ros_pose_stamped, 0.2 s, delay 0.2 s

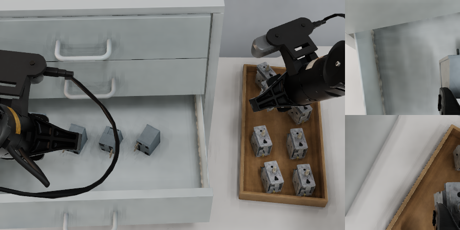R 546 -183 95, 50 26 -83, 45 -89 0, 25. L 400 171 182, 51 -6 -86, -13 -99 -2, 19. Camera -1 -3 765, 60 -1 -80, -1 -100 1
right_pose: {position: {x: 0.5464, y: -0.1832, z: 0.0950}, orientation: {x: -0.929, y: -0.223, z: -0.287, w: 0.070}}
right_gripper: {position: 0.0253}
left_pose: {position: {x: 0.4002, y: 0.1712, z: 0.1823}, orientation: {x: 0.962, y: -0.067, z: 0.265, w: 0.010}}
left_gripper: {position: 0.0192}

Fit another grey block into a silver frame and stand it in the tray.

right_pose: {position: {x: 0.4982, y: -0.1885, z: 0.1599}, orientation: {x: -0.895, y: -0.251, z: -0.367, w: 0.028}}
right_gripper: {position: 0.0000}
left_pose: {position: {x: 0.3742, y: 0.1640, z: 0.2174}, orientation: {x: 0.954, y: -0.154, z: 0.257, w: -0.008}}
left_gripper: {position: 0.0000}
